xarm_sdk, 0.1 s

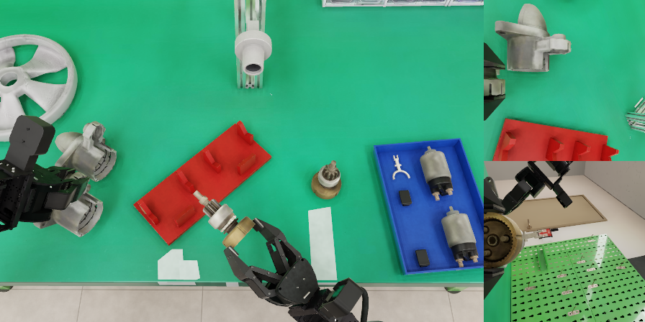R 388 21 156, 62 72 32, 78 -60 -16, 61. L 497 332 136, 57 -25 -78, -48 -87 -7, 28. Camera 155 3 885, 46 3 -89, 2 -100 -2
right.set_servo_cartesian([387.6, 21.3, 155.6, -26.9, -68.9, -102.2])
right.set_gripper_position(480)
left.set_servo_cartesian([496.6, 331.7, 135.9, -175.2, -38.2, -31.8])
left.set_gripper_position(216)

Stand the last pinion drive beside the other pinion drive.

right.set_servo_cartesian([390.5, 22.0, 163.0, -23.3, -65.8, -105.6])
right.set_gripper_position(160)
left.set_servo_cartesian([490.1, 332.5, 96.1, -175.9, -36.6, -31.4])
left.set_gripper_position(0)
